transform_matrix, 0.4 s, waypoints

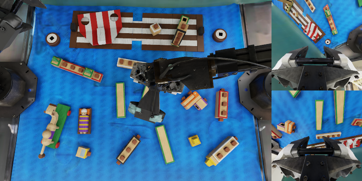R 20 -58 93, 18 -4 -98, 30 95 1, 59. L 156 282 230, 28 -34 -90, -56 70 -44, 62. Camera -138 9 678, 20 0 -98, 1 -100 0
right matrix: -0.937 0.301 0.180 0.020 0.298 0.954 -0.045 -0.058 -0.185 0.012 -0.983 0.093; gripper: 0.059
left matrix: -0.778 -0.561 0.284 0.156 -0.629 0.700 -0.339 0.282 -0.009 -0.443 -0.897 0.230; gripper: 0.062

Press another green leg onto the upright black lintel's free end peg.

right matrix: -0.956 0.291 0.015 -0.066 0.291 0.957 -0.003 -0.018 -0.015 0.001 -1.000 0.081
left matrix: -0.777 -0.562 0.285 0.157 -0.630 0.699 -0.339 0.282 -0.009 -0.443 -0.897 0.230
